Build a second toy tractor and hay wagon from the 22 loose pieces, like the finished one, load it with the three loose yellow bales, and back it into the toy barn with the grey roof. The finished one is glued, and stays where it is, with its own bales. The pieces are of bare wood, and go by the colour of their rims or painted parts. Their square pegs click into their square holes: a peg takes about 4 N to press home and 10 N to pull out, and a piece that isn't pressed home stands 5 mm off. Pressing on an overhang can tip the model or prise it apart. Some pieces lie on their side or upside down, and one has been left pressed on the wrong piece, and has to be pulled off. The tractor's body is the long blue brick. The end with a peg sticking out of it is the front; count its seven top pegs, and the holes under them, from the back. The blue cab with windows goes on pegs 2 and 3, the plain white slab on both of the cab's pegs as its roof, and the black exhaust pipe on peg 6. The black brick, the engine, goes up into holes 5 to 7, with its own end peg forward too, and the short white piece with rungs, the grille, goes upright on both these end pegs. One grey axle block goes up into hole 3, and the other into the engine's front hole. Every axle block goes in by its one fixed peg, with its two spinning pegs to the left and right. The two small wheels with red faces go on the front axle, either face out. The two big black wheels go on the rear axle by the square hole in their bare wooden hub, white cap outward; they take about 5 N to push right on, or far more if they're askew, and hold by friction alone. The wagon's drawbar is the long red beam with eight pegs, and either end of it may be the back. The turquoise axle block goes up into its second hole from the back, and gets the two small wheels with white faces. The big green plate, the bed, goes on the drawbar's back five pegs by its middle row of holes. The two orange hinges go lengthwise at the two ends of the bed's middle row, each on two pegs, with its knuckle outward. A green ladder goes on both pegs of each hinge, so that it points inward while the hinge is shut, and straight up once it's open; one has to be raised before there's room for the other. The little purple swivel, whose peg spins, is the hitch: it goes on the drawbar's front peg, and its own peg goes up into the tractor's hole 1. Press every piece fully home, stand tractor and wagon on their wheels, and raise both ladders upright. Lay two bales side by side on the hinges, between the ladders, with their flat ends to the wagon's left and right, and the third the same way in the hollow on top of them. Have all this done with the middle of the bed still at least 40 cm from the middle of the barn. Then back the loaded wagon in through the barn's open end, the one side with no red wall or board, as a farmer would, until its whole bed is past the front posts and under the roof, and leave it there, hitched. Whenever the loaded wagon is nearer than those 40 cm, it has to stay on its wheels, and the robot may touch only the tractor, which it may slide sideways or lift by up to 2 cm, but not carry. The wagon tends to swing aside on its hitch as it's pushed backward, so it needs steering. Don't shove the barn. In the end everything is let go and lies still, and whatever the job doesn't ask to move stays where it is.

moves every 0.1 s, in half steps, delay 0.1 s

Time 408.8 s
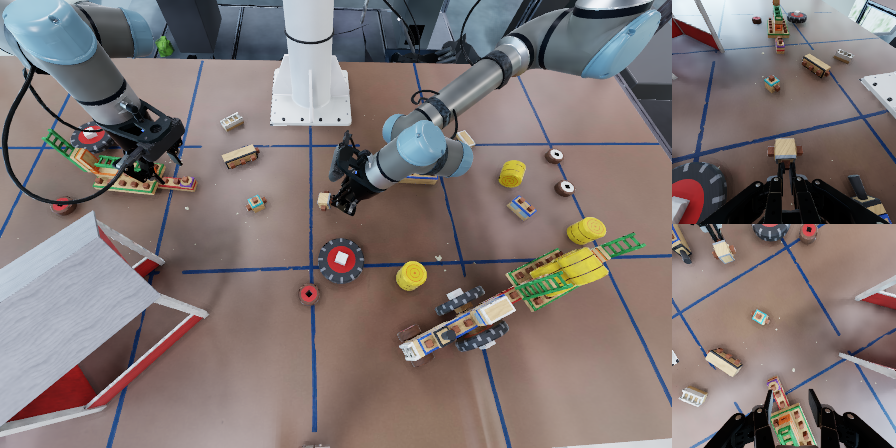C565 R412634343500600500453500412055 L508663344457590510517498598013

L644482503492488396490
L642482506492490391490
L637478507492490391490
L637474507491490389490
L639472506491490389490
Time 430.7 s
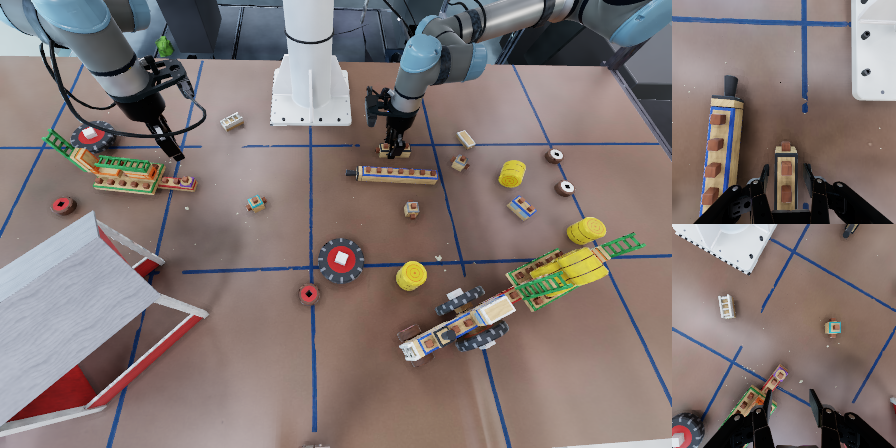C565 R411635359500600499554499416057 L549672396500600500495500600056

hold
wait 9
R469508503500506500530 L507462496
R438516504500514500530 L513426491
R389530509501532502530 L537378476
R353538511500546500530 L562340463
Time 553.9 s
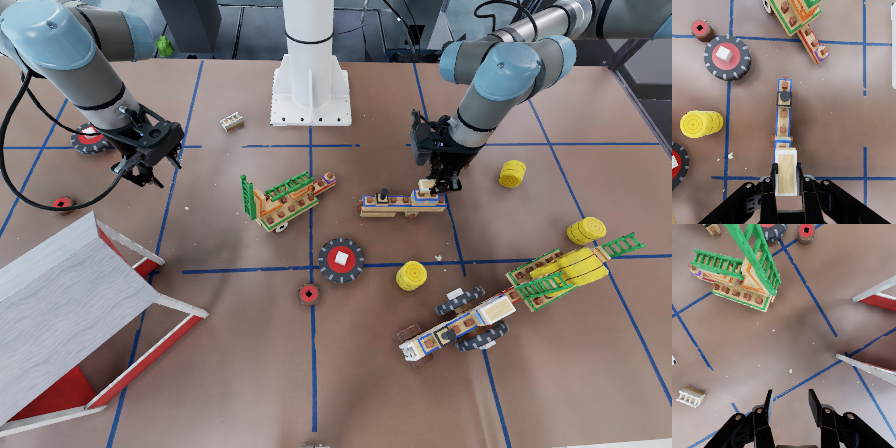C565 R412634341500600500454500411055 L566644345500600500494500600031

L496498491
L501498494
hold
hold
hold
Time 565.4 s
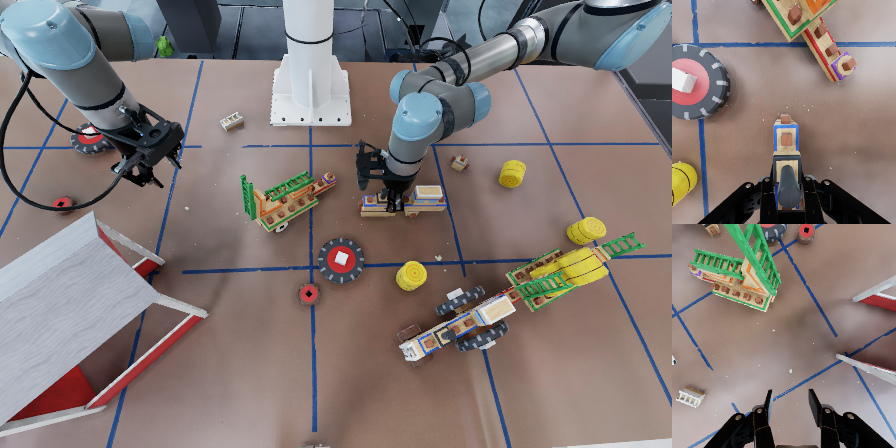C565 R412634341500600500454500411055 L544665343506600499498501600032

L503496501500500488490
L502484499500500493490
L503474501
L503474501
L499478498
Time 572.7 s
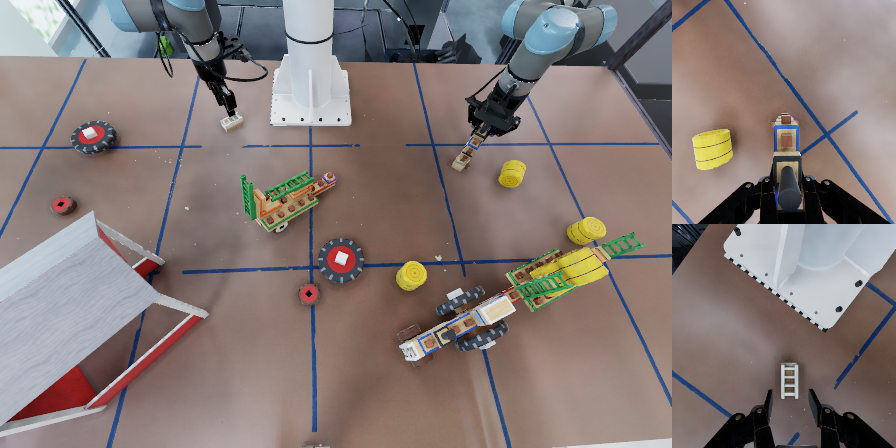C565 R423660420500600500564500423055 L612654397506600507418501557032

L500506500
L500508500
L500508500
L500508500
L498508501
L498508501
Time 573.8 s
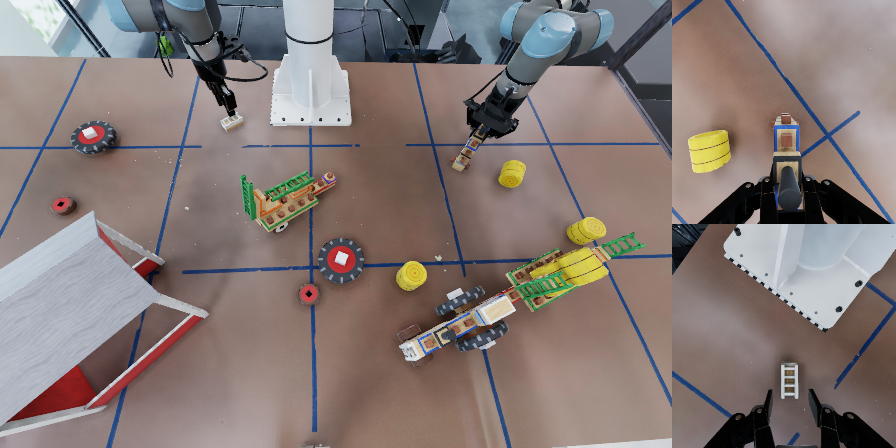C565 R423660420500600500564500423055 L612656397506600507418501557032

L501506502
L501506502
L500506500
L500506500
L500506500
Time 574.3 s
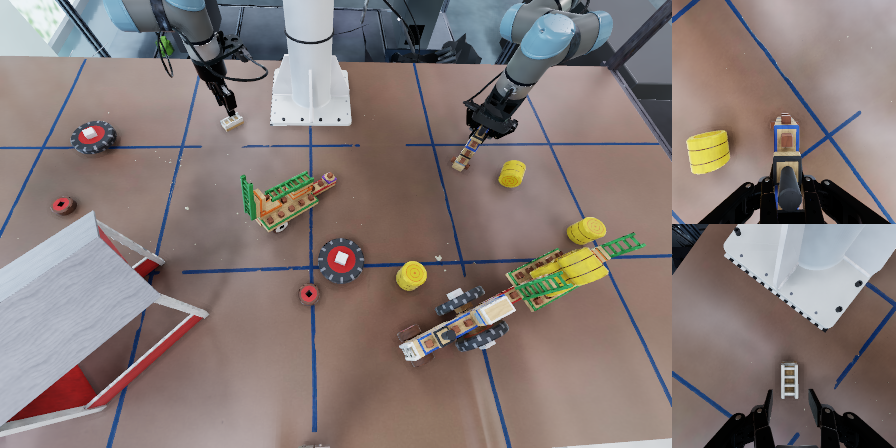C565 R423660420500600500564500423055 L612657397506600507418501557032

L498506501
L500500500
hold
L500498500
L501496502
L501494502
L501494502
L503494501
L503496501
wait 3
R502530499501502502487
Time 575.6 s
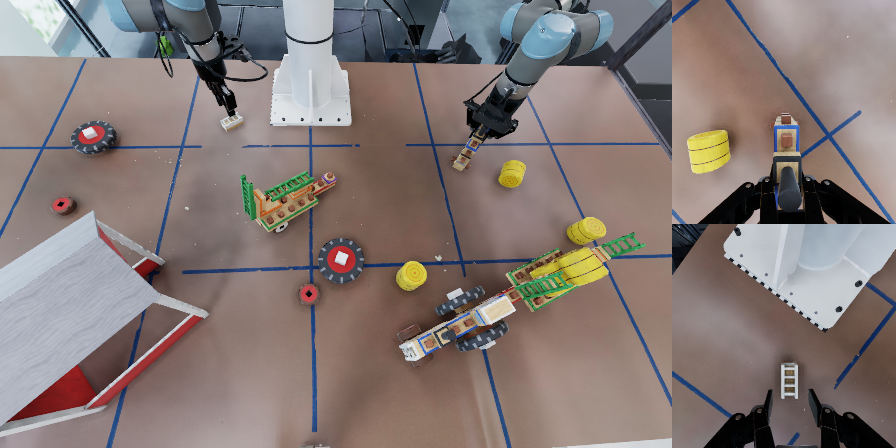C565 R423660420500600500564500423055 L612657397506600507418501557032

R502562499500502504487
R502578499500502504487
R501584497
R499568498501500502493
R499552498500500500495
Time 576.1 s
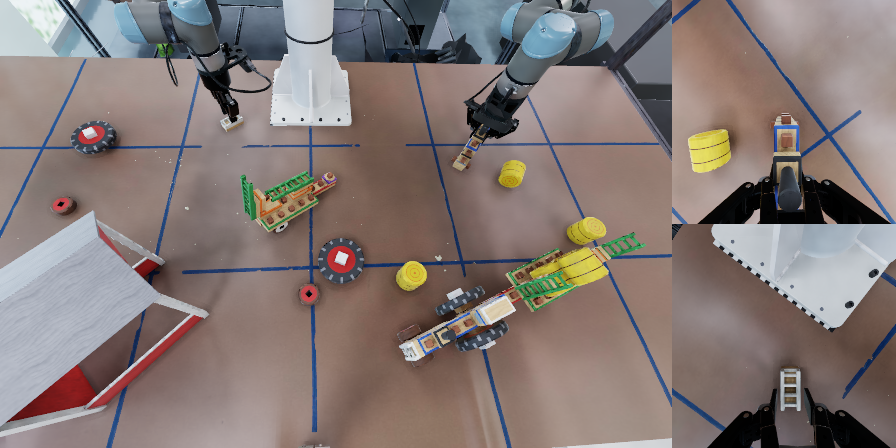C565 R424668420498600500564501423042 L612656397506600507418501557032

R499532498500500500495
R499520498500500500495
R499510498500500500487
R501506497500500500487
R501502497500500500487
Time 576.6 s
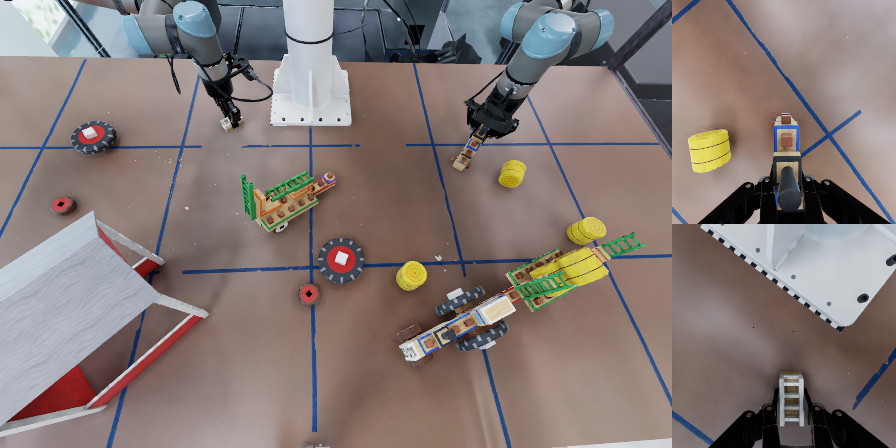C565 R423673420498600501564502423037 L612656397506600507418501557032

hold
R500500500500500500492
R500500500500500500492
R499500498500500500492
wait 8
R506470498 L491470497498502501490
R511438495 L483440492498504501490
R549408476501506490490 L438420471489522509490
R585388458500510481490 L399410450481538515490
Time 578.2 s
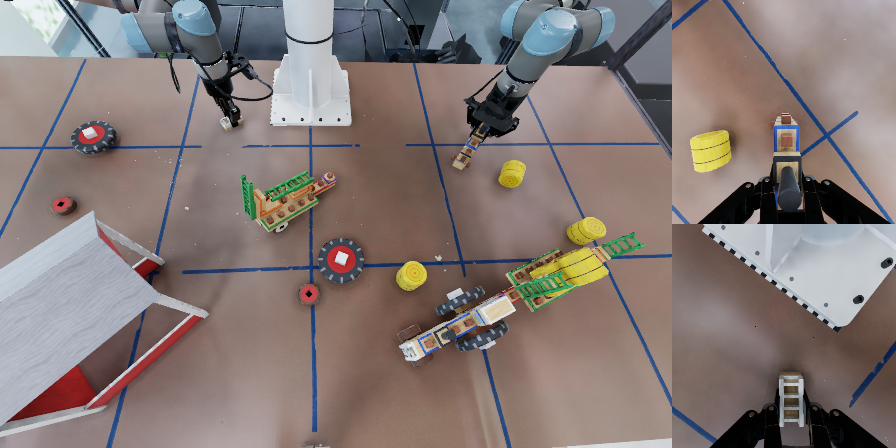C565 R424670419498600501564502423032 L611654397506600506419501558032

R625386439502516470490 L359412431468560525490
R652386426503520460490 L330418416460576530490
R668390418503522453490 L312422411453590537490
R679390412503526446490 L303424408448600541490
R682392410504528440490 L301424409446604542490
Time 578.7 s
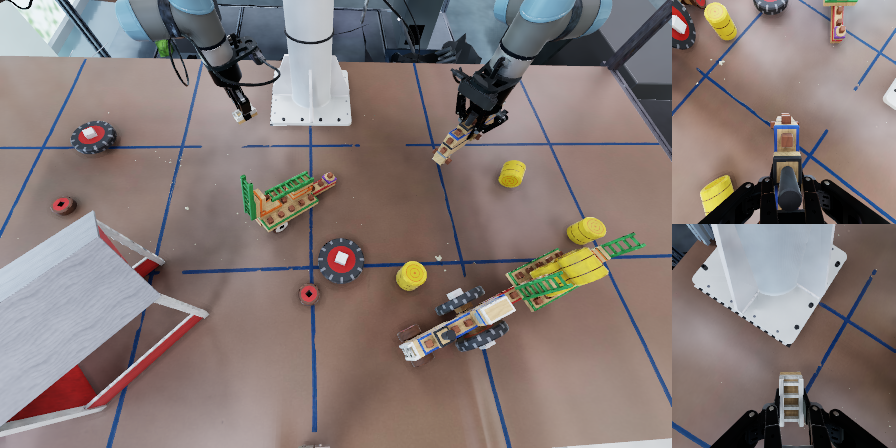C565 R442655410514599501557493418032 L591642387493599491440503580032

R684394408505530437490 L300424410444604543490
R684394408506530435490 L315430415451594539490
R684394408506532435490 L325432420455582534490
R682392410505532433490 L352440429465564527490
R681392408505532433490 L373448439472550520490
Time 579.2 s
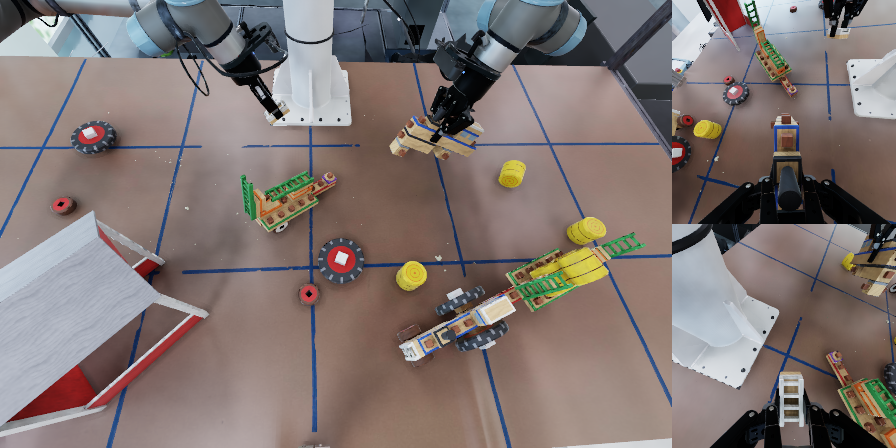C565 R469639397545589499539479410032 L562631374464590477484518597032

R681390408506530435490 L411464457483532514490
R681390408507530436490 L445476473488520508490
R678390407505528442490 L470486486493510504490
R678390407505526445490 L486492493497504502490
R668402414505522452490 L493496497
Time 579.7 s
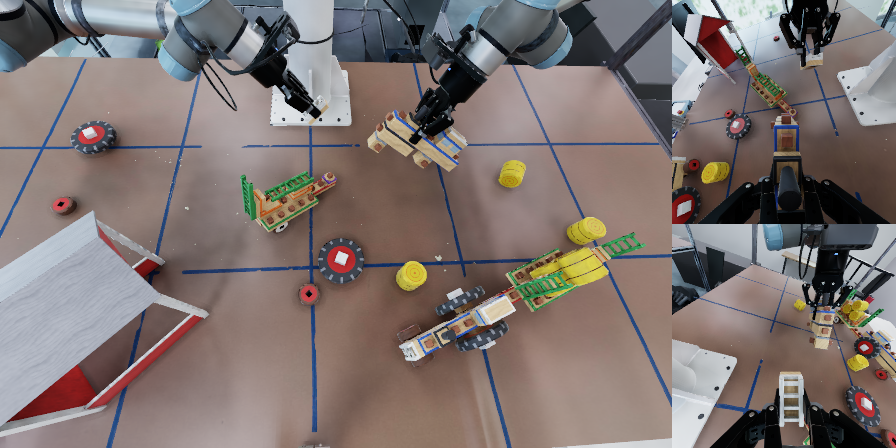C565 R496624383571570492516473405032 L549626368453585476499527596032

R661412421503518460490 L498498497
R640442437502514470490
R624468449501510480490
R588486467501506487490
R558494479501504494490
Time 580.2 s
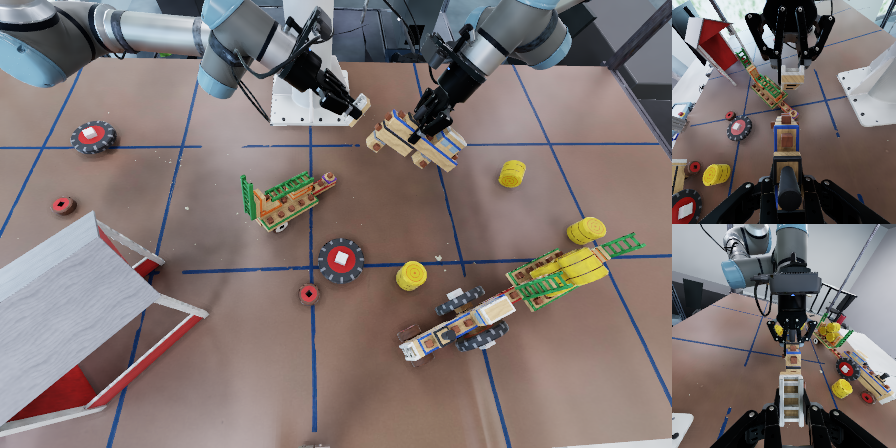C565 R519613372582556486502472404032 L549626367453585475499528596032

R533496488
R517496494
R509498496
R504498500
hold
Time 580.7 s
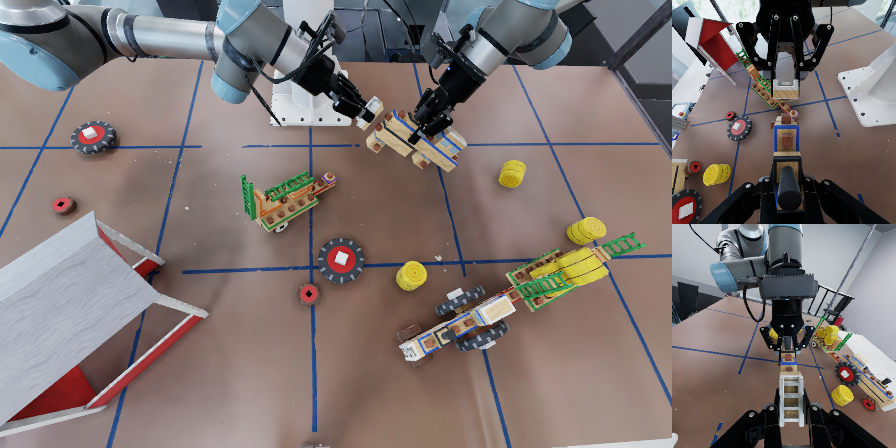C565 R524613370583554485500473404032 L549626367453585475499528596032

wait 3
R516506499501498497490
R532514501502496496490
R531514499
R526512500
R516508499
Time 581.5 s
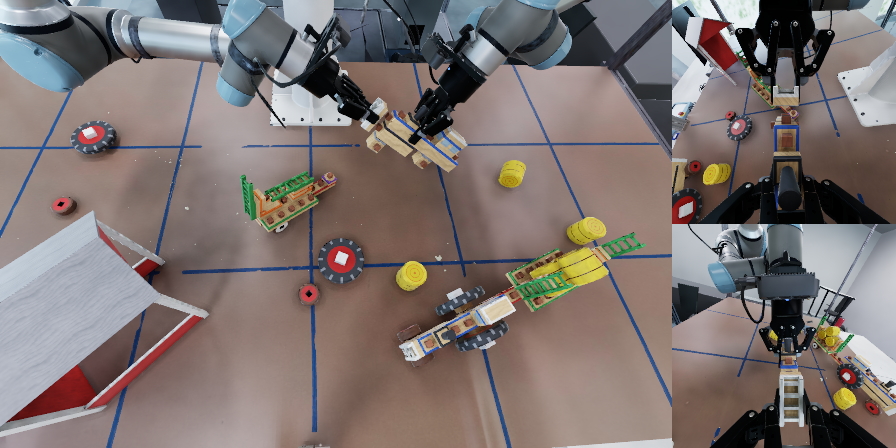C565 R527614370583554486501473404032 L549626367453585475499527596032

R508504497
hold
hold
hold
hold
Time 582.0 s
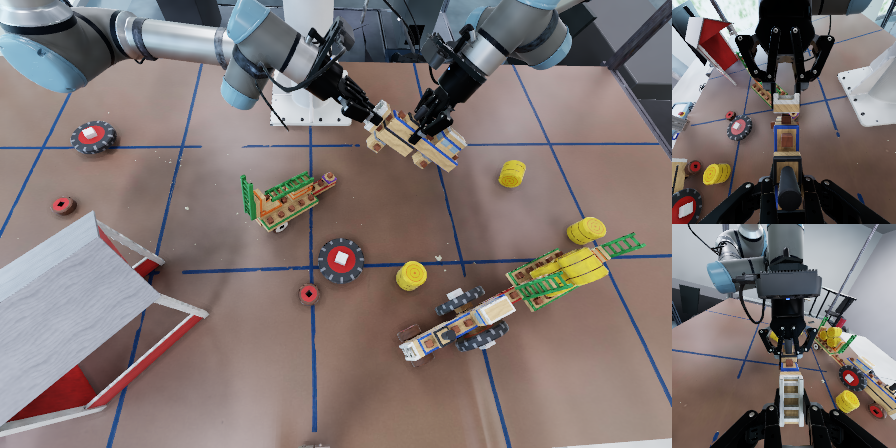C565 R529614370584553487501474403032 L549626367453585475499527596032

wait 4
R499502503
R501502502
hold
R503504501
R504504502
R504504502
R506502501
R506502501
R504502500
R504502500
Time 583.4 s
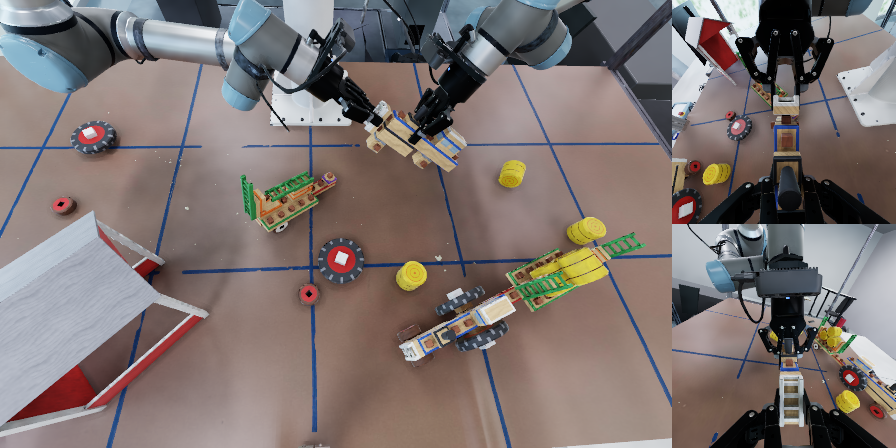C565 R529615370584553486501474403032 L549626367453585475499527596032

R504502500
R504502500
R504502500
R504502500
R504502500
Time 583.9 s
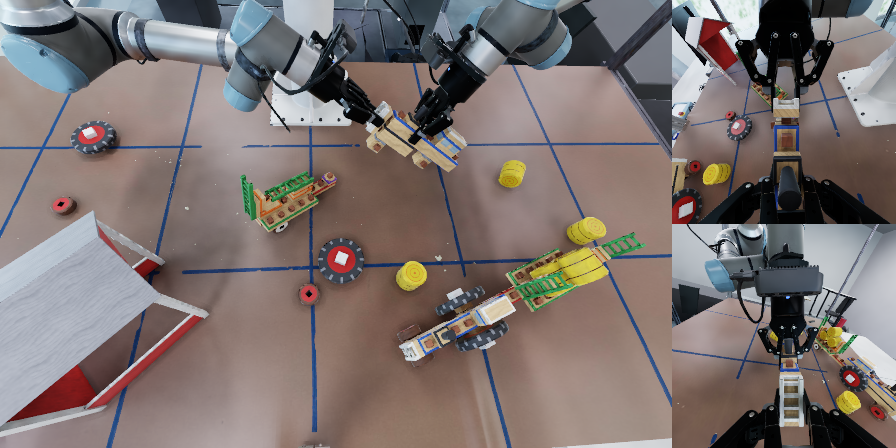C565 R530615370584553487501474403032 L549626367453585475499527596032

R504504500
R507504500
R507504500
R507504500
R507504500
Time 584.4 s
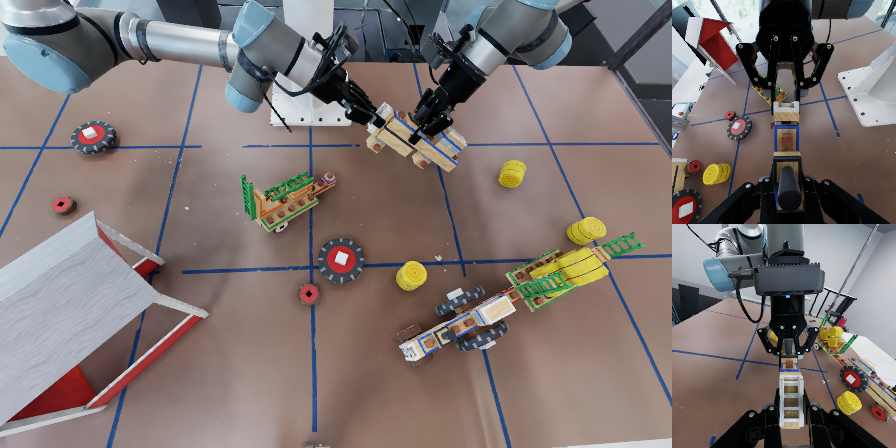C565 R530616370584553487501474403032 L549626367453585475499527596032

R507504500
R507504500
R504502500
R504502500
R504502500
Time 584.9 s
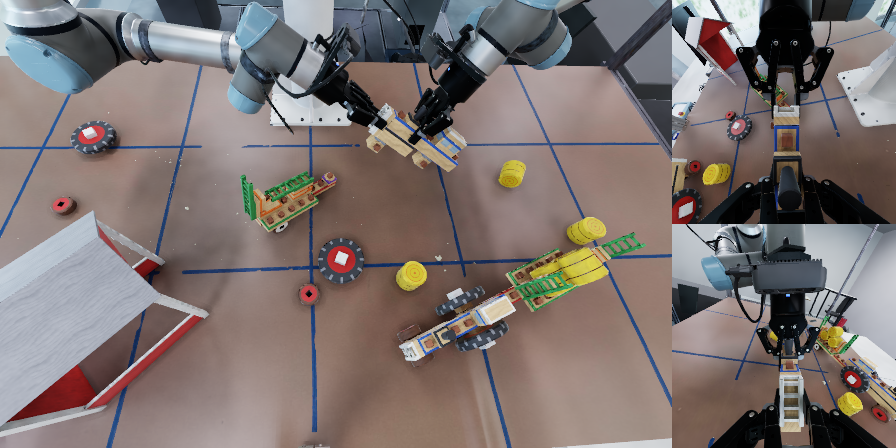C565 R531616369584553486501474404032 L549626367453585475499527596032

R504502500
R507502500
R507502500
R500500500
R500500500 L496496500
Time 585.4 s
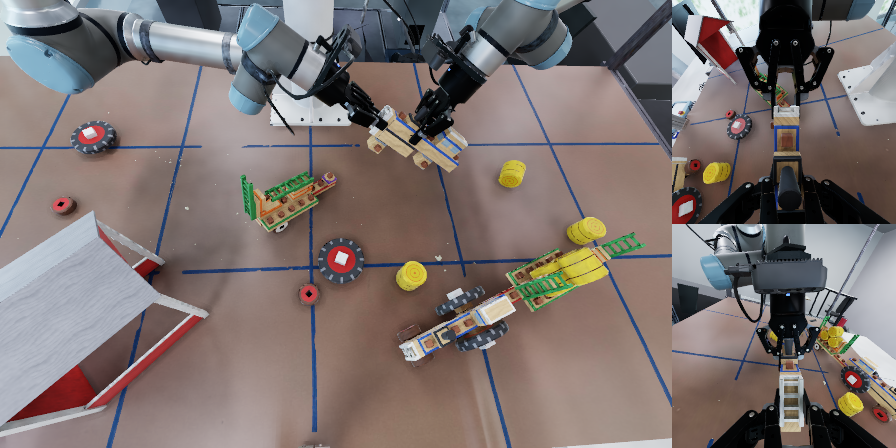C565 R532617369584553486501474404032 L549626367454585475499527596032

L496496500
L496496500
R500500500500500500524 L496496500
R500500500500500500524 L496496500
R500498500500500500524 L496496500
R500500500500500500524 L496496500
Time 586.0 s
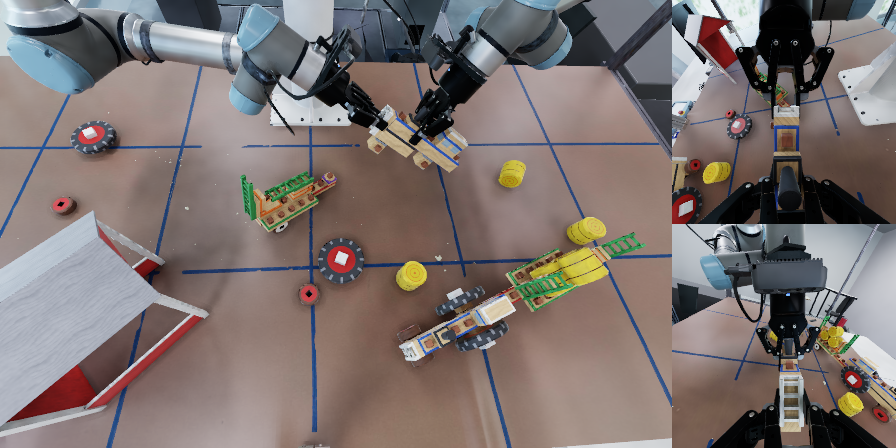C565 R532617369584553486501474404037 L549626367453585475499527596032

R498500501500500500513
hold
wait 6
R472480501
R446462504
R432442460505506511495
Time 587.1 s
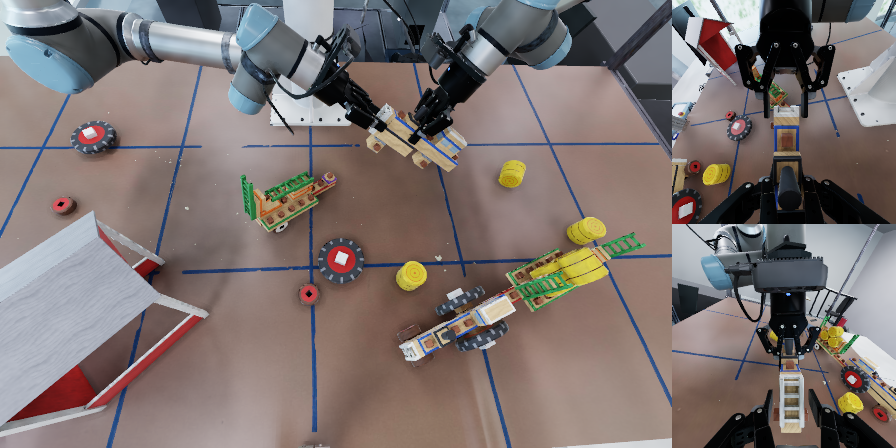C565 R532617369584553486501474404055 L549626367453585475499527596032

R427428416510512522495
R433438362517520537495
R442452324523526547490
R450472299528532558500
R453488286532536565500
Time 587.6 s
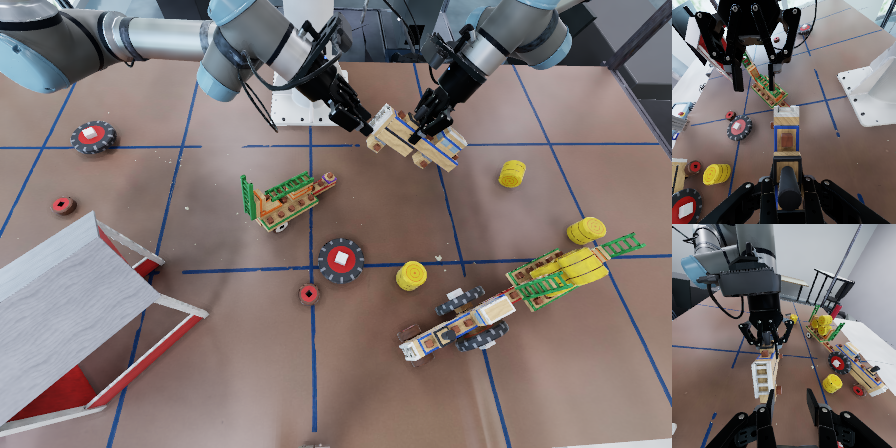C565 R521609356575565485498479402050 L549626367453585475499527596032

R455516282534540571500
R453536283536542574504
R456574298534542576505
R458604316534542576505
R465640349534540571505
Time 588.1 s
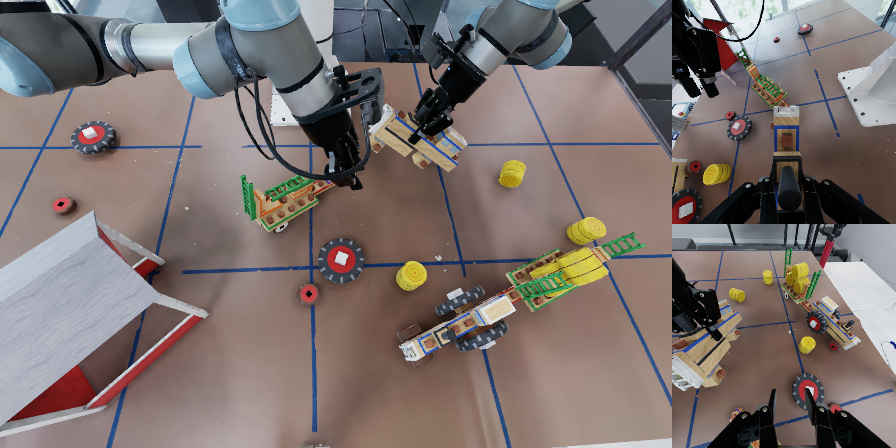C565 R515613324543589486483493402047 L549626367453585475499527596032

R469666377532538568500
R476674411528532558500
R482674435523528551500
R487654458517520537500
R494638475511514524500
